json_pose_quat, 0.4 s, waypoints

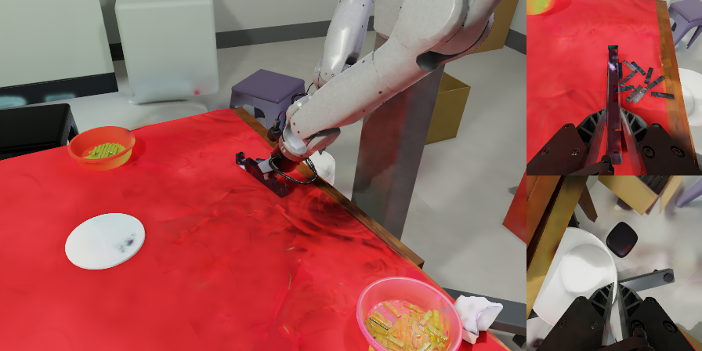R -1 -248 -35, -1 -11 -99, -87 -49 6, 3. L 236 -136 27, 10 -52 -85, -99 -16 -2, 21. Camera 682 623 683, -39 -70 -59, -87 49 0
{"right": {"position": [-0.001, -0.248, -0.035], "rotation": [0.048, 0.863, -0.502, 0.024], "gripper": 0.003}, "left": {"position": [0.236, -0.136, 0.027], "rotation": [0.172, 0.729, -0.626, 0.219], "gripper": 0.021}}

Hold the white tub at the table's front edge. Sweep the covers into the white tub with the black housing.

{"right": {"gripper": 0.000}, "left": {"position": [0.216, -0.136, 0.026], "rotation": [0.179, 0.707, -0.650, 0.214], "gripper": 0.016}}
